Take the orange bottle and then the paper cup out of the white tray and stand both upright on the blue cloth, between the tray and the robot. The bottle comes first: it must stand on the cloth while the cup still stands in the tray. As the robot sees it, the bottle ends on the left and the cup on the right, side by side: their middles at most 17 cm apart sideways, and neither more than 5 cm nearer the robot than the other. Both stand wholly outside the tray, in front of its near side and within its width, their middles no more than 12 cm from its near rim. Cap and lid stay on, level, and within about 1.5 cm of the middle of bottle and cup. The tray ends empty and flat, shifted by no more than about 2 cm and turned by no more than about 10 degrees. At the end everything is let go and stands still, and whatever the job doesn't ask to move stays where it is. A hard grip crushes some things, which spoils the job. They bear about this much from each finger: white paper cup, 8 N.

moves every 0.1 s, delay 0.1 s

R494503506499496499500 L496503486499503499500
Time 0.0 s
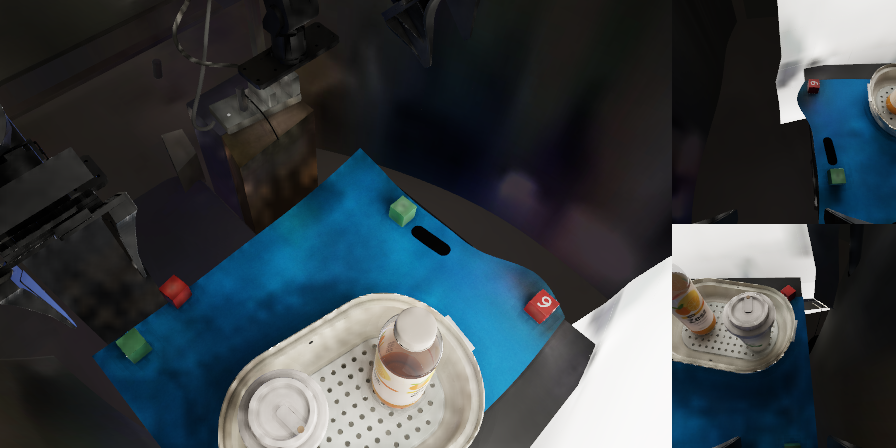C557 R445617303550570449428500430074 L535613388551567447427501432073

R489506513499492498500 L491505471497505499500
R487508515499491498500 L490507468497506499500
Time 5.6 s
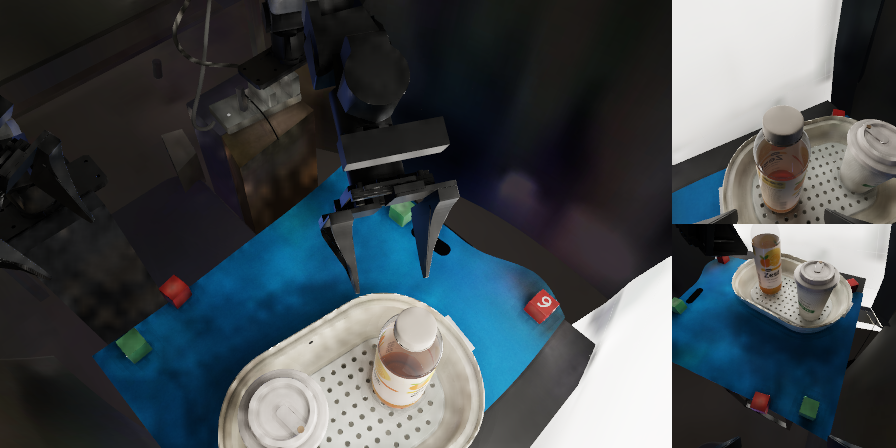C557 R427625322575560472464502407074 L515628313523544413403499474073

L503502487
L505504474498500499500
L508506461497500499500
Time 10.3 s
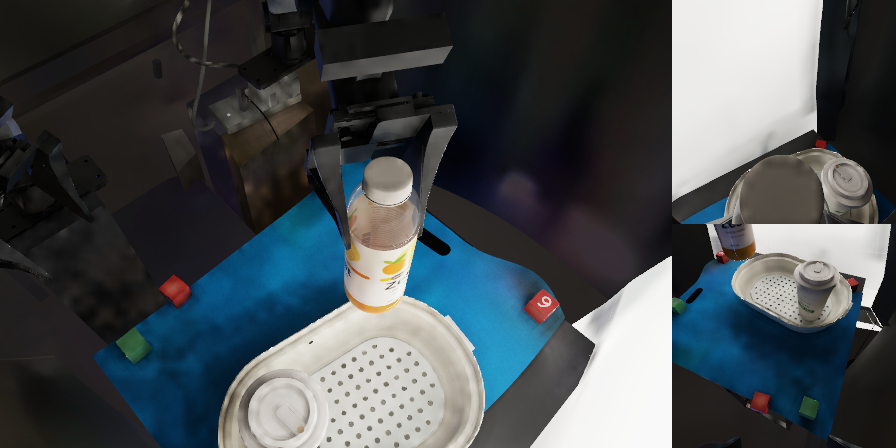C557 R427625322575560472464502407074 L510602312521540411403500477061

L487520522
L487512523499502500500
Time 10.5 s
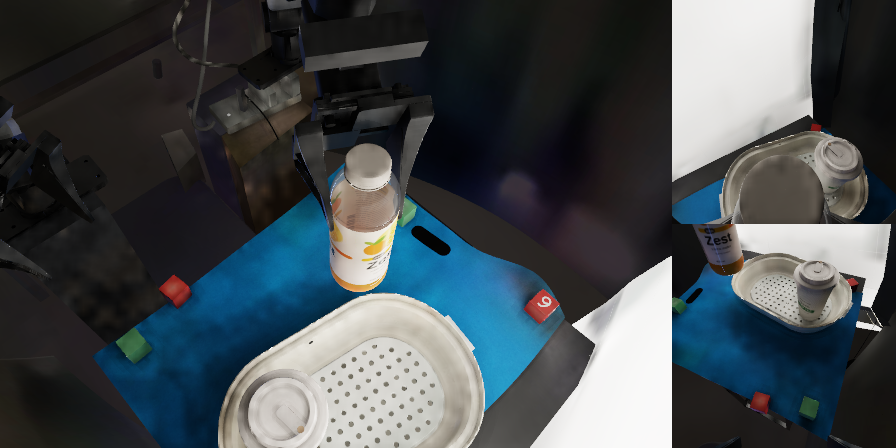C557 R427625322575560472464502407074 L507607318519543412402500479061

L483508532498503500500
L487498523496502499500
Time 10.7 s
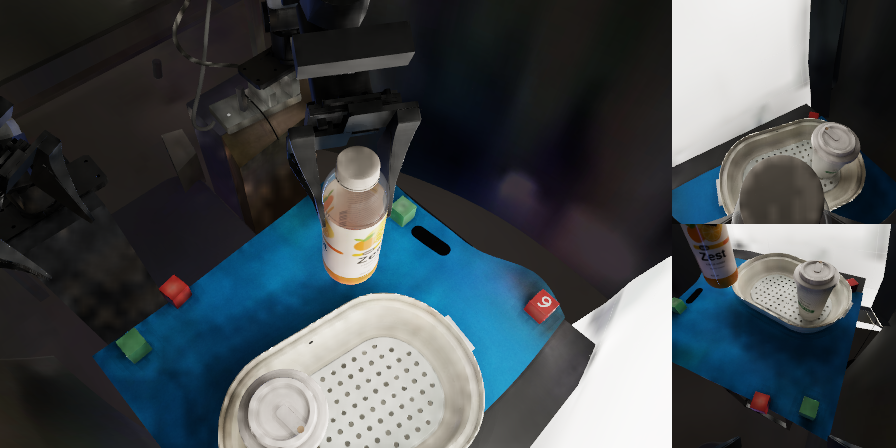C557 R427625322575560472464502407074 L504611323518546413402500480061

L488501518494502499500
L488511517494502499500
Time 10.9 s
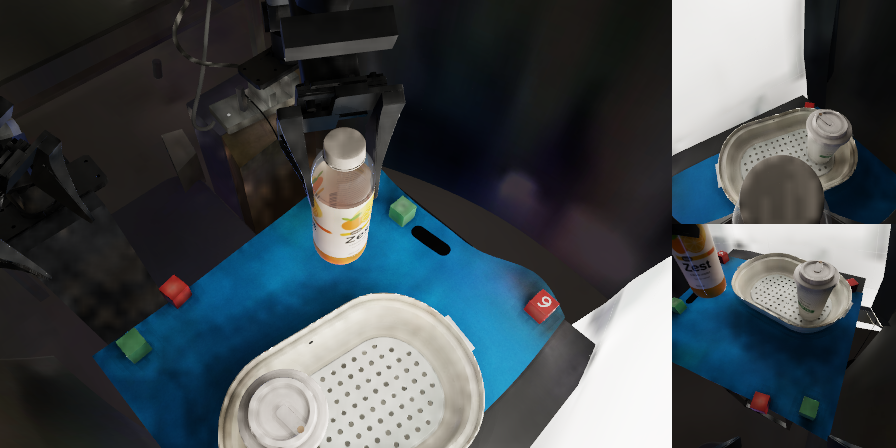C557 R427625322575560472464502407074 L502611328517546413402500481061

L486523522497502499500
L492534512
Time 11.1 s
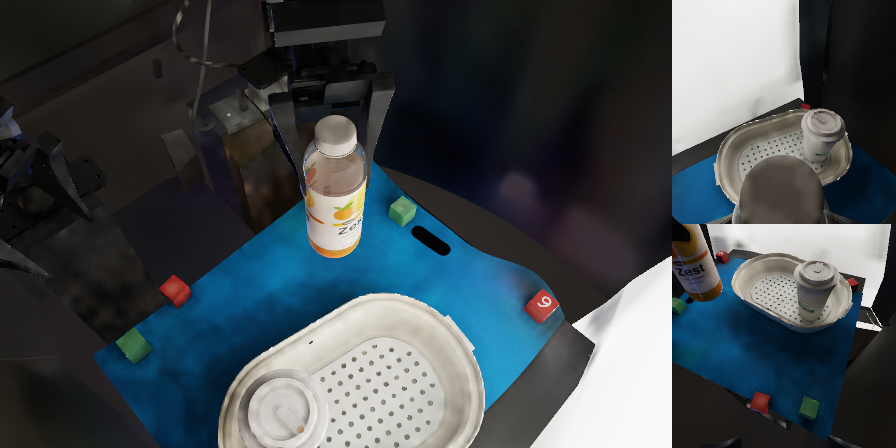C557 R427625322575560472464502407074 L500611331517543411402500481061

L497536499497501499500
L503535490495500499500
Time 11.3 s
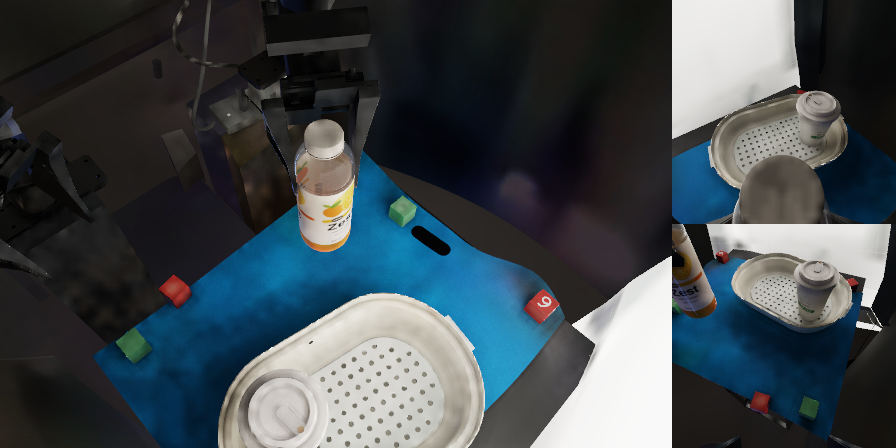C557 R427625322575560472464502407074 L497619336515546412401500483061

L504529488496500499500
L504527487496500499500
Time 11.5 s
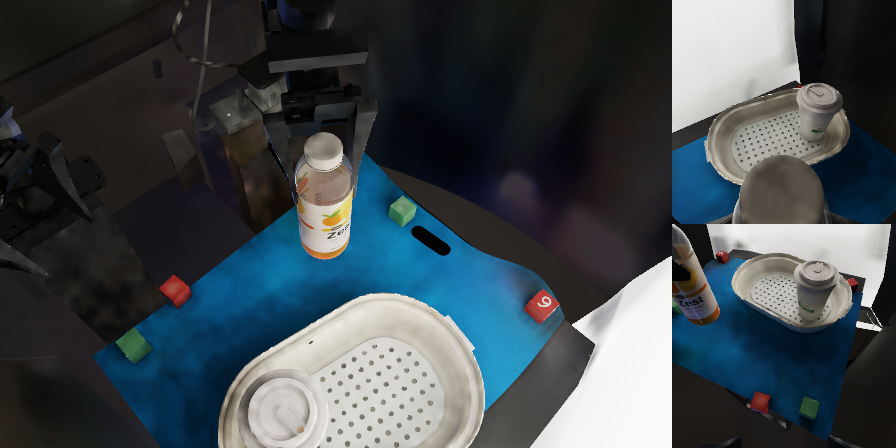C557 R427625322575560472464502407074 L497623336515545412401500483061

L504527488497499499500
L504530491
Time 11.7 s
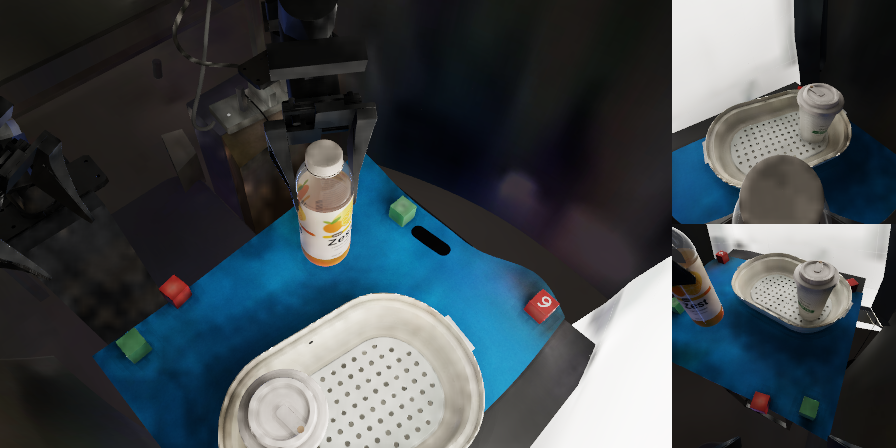C557 R427625322575560472464502407074 L497625335515542411401500483061

L504530493
L504527493
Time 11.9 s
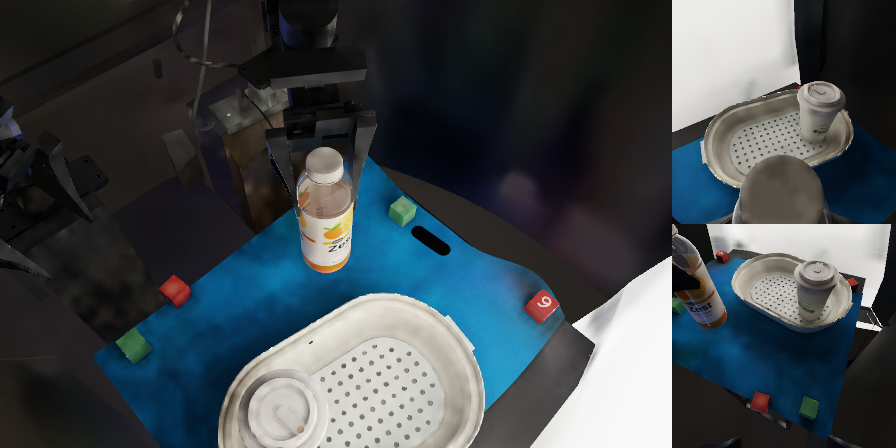C557 R427625322575560472464502407074 L497628335515542410401500483061

L503525493
L503524494
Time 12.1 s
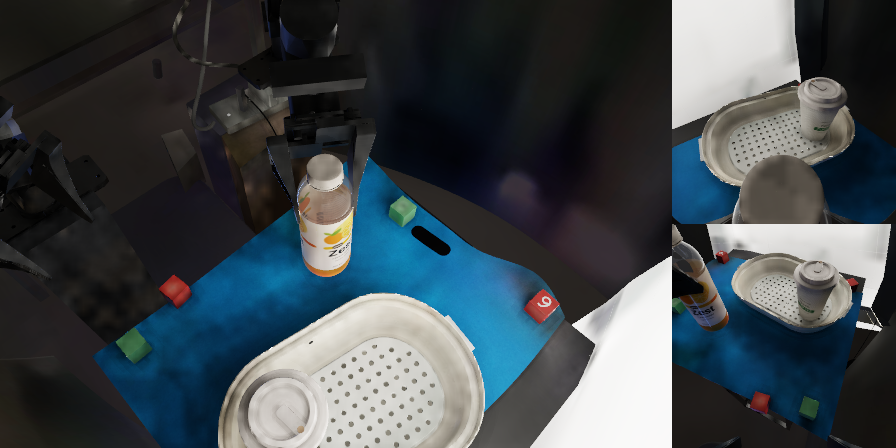C557 R427625322575560472464502407074 L497630335515541410401500483061

L503525495
L503526496
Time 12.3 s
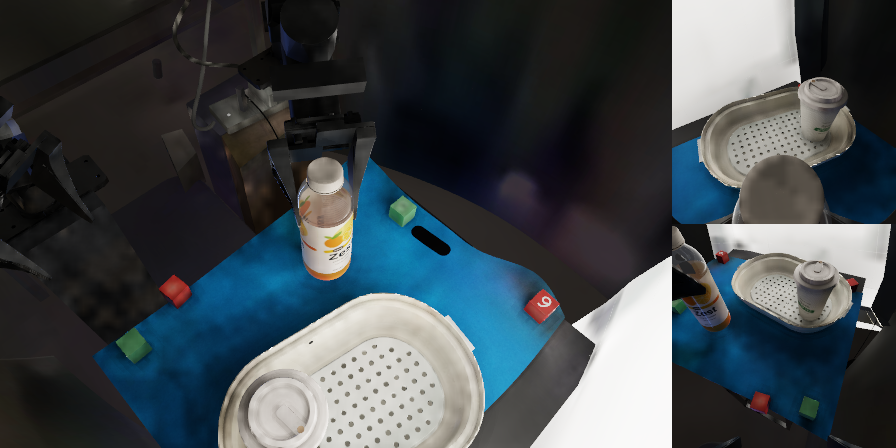C557 R427625322575560472464502407074 L497631334515541410401500483061

L503525496
L503522497
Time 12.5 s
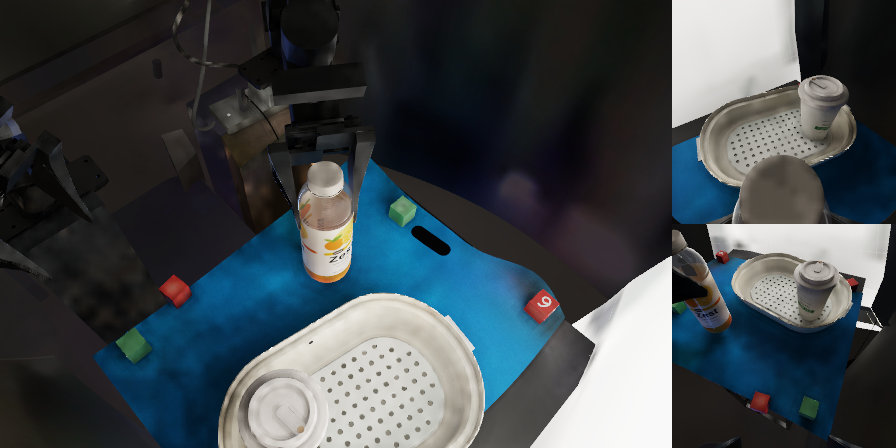C557 R427625322575560472464502407074 L497632334515540410401500483061

L503519497
L503518497
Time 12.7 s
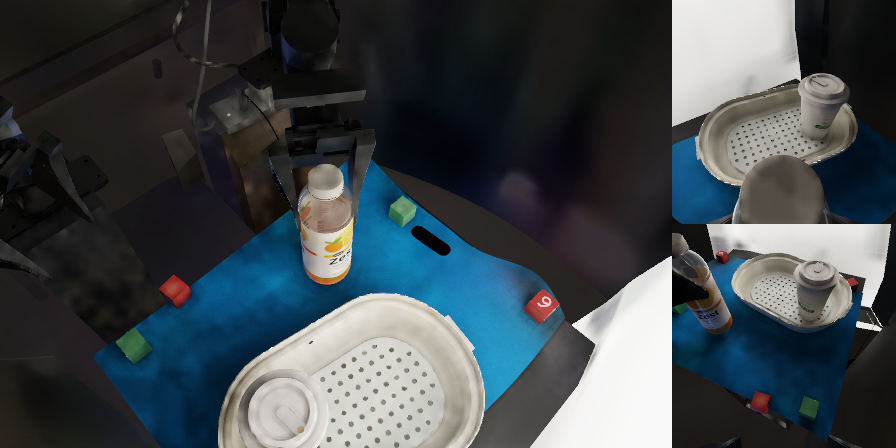C557 R427625322575560472464502407074 L497633334515540410401500483061

L503518497
L503518498
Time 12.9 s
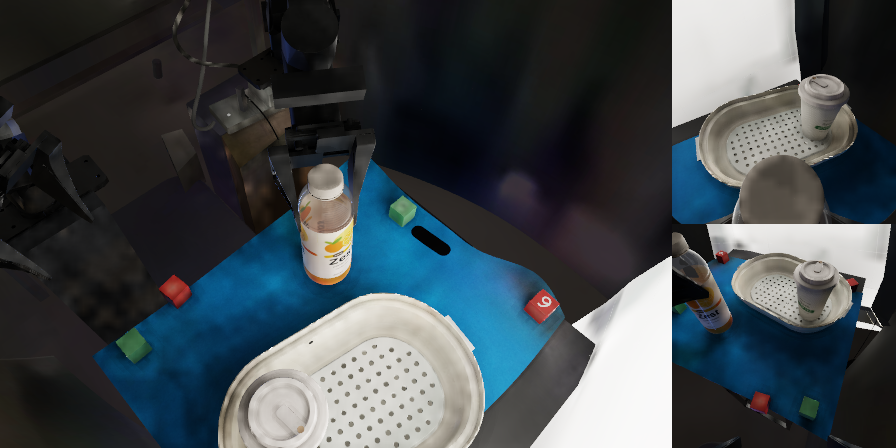C557 R427625322575560472464502407074 L498633334515540410401500483061

L503517499
L502511500
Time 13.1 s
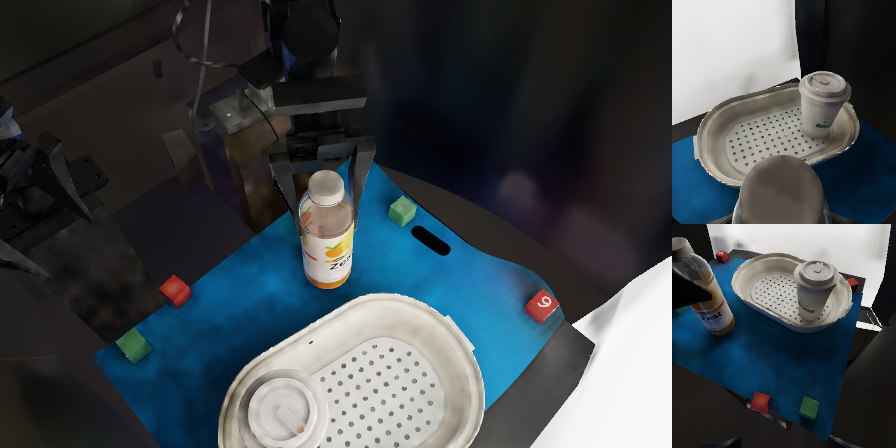C557 R427625322575560472464502407074 L498636333515541410401500483061

L502503499
L503498499
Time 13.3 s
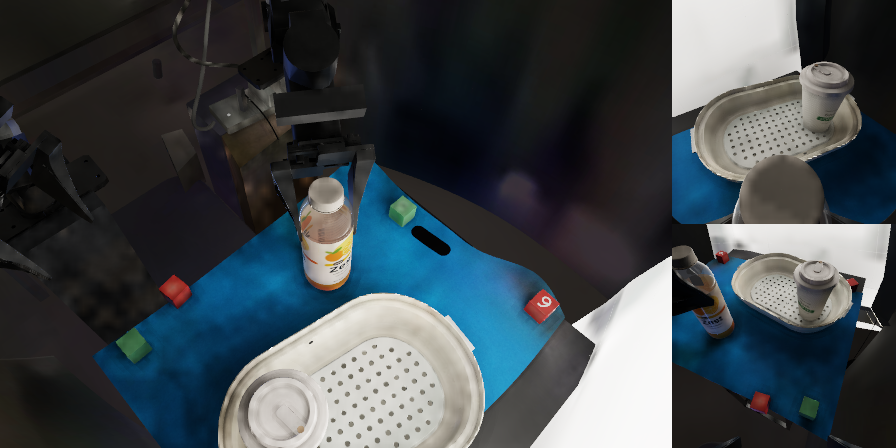C557 R427625322575560472464502407074 L498638333515542411401500483061

L502500500
hold
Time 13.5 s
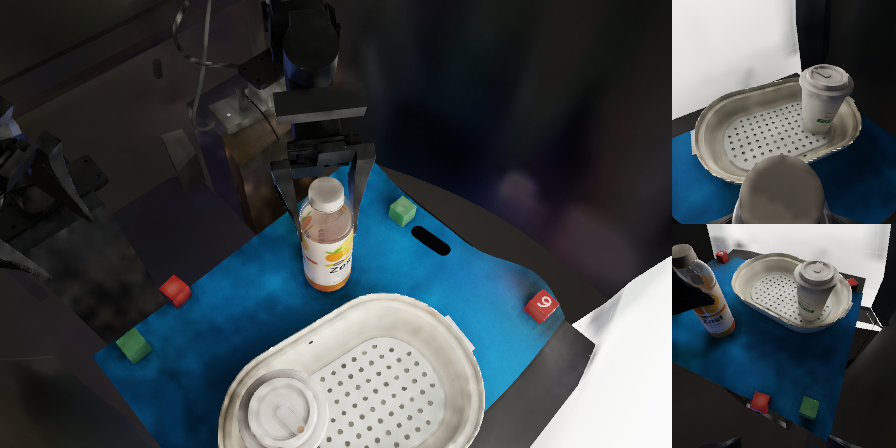C557 R427625322575560472464502407074 L498637333515542410401500483061

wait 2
L501501501500500500514
L501501501500500500514
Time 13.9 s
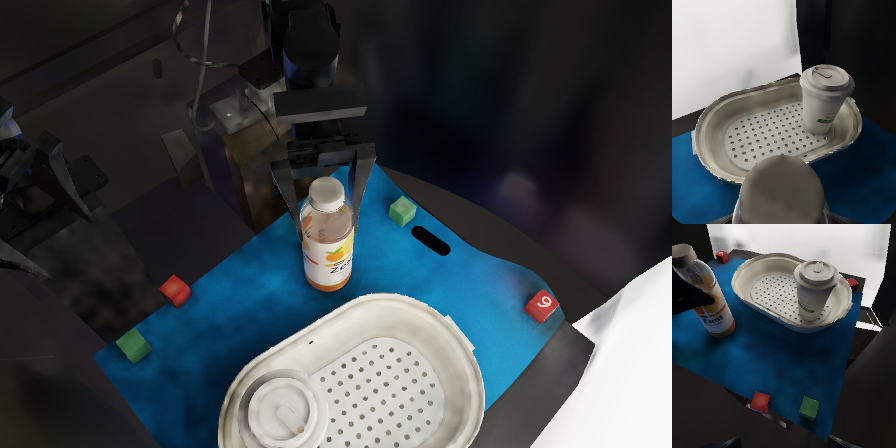C557 R427625322575560472464502407074 L498637333515542410401500483062

L500500501500500500511
L499503502
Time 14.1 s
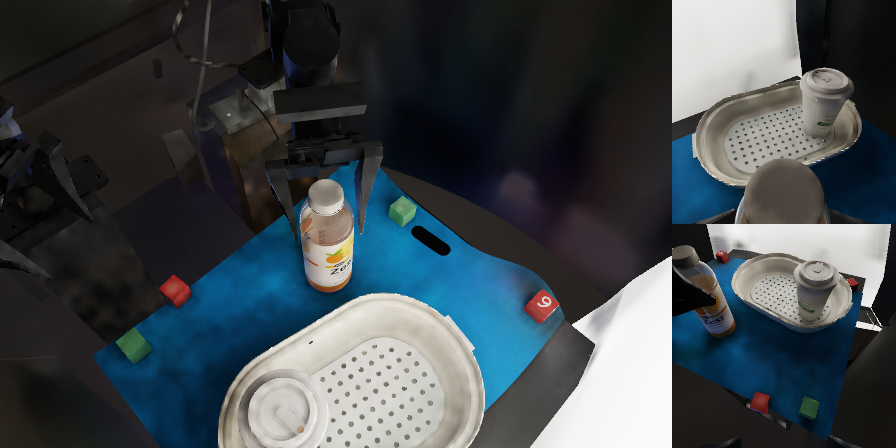C557 R427625322575560472464502407074 L498637332516540410401500483075

L499505503
L500505503
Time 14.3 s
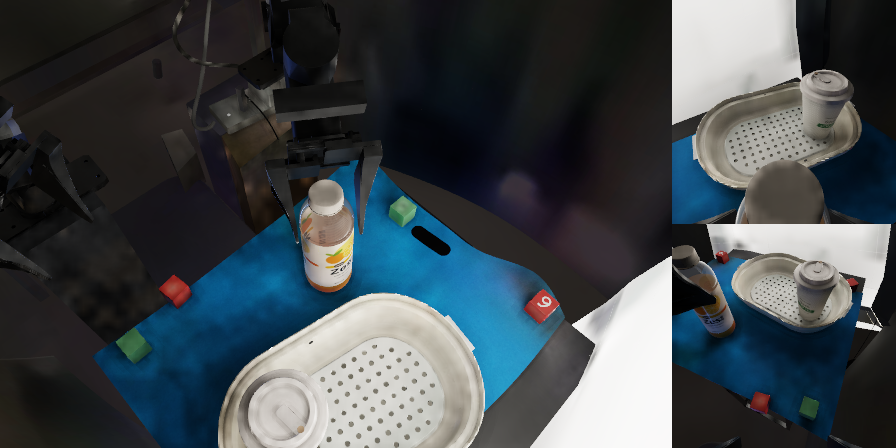C557 R427625322575560472464502407074 L498636332516540410401500483075

R512504492499502498500 L498501512
R523509484497505495500 L497496520500501500500
R533514476496507493500 L496488530499501500500
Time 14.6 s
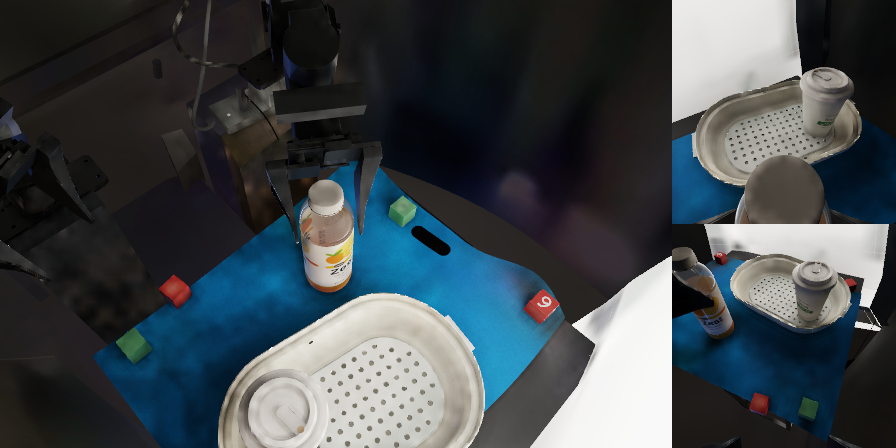C557 R429625321575559471463502407074 L498638334515541410401500483075

R537514471494509492500 L496474534496501500500
R535507468493510491500 L496468530494501500500
